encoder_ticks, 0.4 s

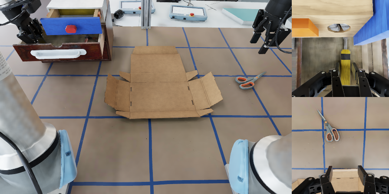R joints 73 -100 113 -104 -90 72, 437 -370 242, 0 0 -100, -100 -2 0, 60. L joints -63 -107 -97 -73 77 115, 574 444 148, -2 -26 -97, -100 -3 3, 34. Camera -78 32 577, 65 -3 -76, -2 -100 2
2876,906,3328,868,1026,2866,60,1328,836,941,1213,2922,3355,34

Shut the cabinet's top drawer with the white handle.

2876,906,3328,868,1026,2866,60,1331,854,971,1163,2922,3358,34
